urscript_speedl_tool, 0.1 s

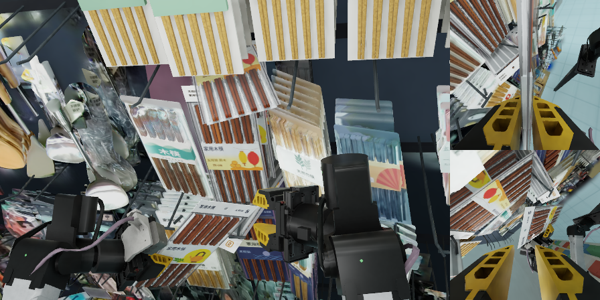R -43 548 439, -70 39 60, -12 76 -64, 30. L -235 672 467, 73 62 31, 24 19 -95, 9. Camera 1743, -12 67 73, 98 18 0

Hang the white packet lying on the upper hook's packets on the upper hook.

speedl(in_tool([-0.041, -0.116, -0.027, 0.48, 0.30, -0.37]), a=5) # right
rq_move(175) # right
speedl(in_tool([0.059, -0.022, -0.021, -0.01, 0.59, -0.38]), a=5) # left
rq_move(254) # left
